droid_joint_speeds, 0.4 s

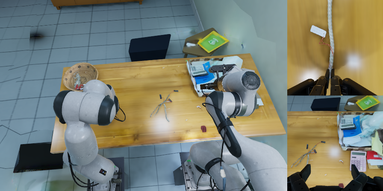R joints -2 -64 -9 -163 -5 128 -6, 351 -356 396, 48 1 -88, 1 -100 -1, 89. L joints -30 15 17 -153 -21 166 -81, 403 236 21, 0 0 -100, 100 -6 0, 8. Camera -130 39 1227, 48 -2 -88, -7 -100 -2

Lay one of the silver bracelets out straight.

[0.00, 0.00, 0.00, 0.00, 0.00, 0.00, 0.00, 0.00, 0.01, 0.00, -0.01, 0.00, 0.00, 0.00, 0.00, 1.00]
